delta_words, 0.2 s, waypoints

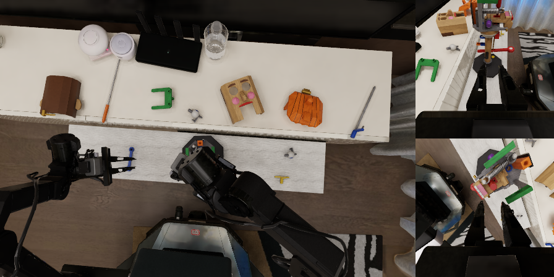R -7 655 -56, -23 96 14, 55 1 84, 23. L -217 740 -35, 96 27 9, 9 -1 -100, 19. Camera 870, -1 100 5, 100 1 0

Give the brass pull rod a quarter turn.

R left 4 down 3 away 6 tipaway 0 open 1 L right 0 close 1
